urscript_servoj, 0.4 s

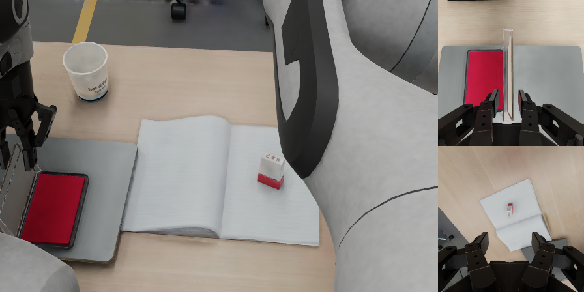R joints -15 -60 34 -163 45 115 58, 305 -102 299, 19 21 -96, -91 41 -9, 59. L joints -13 2 26 -151 3 128 146, 307 332 92, -41 -4 -91, -1 100 -4, 28. Camera -228 -21 892, 59 6 -81, 10 -99 0
servoj([-0.2547, -1.0510, 0.5886, -2.8529, 0.7813, 2.0104, 1.0142]) # right
rq_move(77) # right
servoj([-0.2336, 0.0279, 0.4570, -2.6323, 0.0535, 2.2345, 2.5442]) # left
rq_move(170) # left

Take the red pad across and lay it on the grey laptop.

servoj([-0.2502, -0.0484, 0.4177, -2.7140, 0.0584, 2.2492, 2.4730]) # left
rq_move(57) # left
